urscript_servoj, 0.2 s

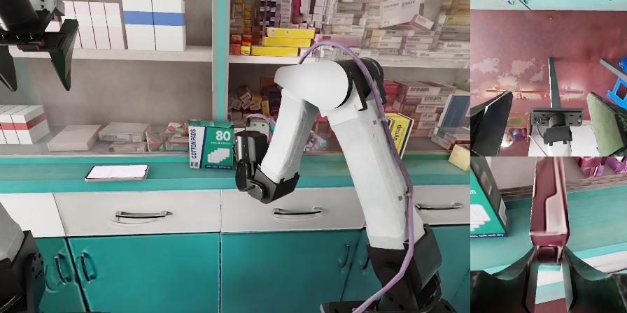R joints 34 124 46 67 44 7, 450 -103 30, 97 -18 -14, -18 -98 1, 26. L joints 12 86 110 -87 6 9, 275 315 293, 45 -1 -89, 2 -100 2, 87. Camera -250 8 406, 89 -8 -44, -7 -100 3
servoj([0.6001, 2.1639, 0.8023, 1.1669, 0.7685, 0.1232]) # right
rq_move(180) # right
servoj([0.2043, 1.5046, 1.9186, -1.5258, 0.1008, 0.1573]) # left
rq_move(0) # left

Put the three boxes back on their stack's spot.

servoj([0.6015, 2.0833, 0.8078, 1.0792, 0.7699, 0.1236]) # right
rq_move(199) # right
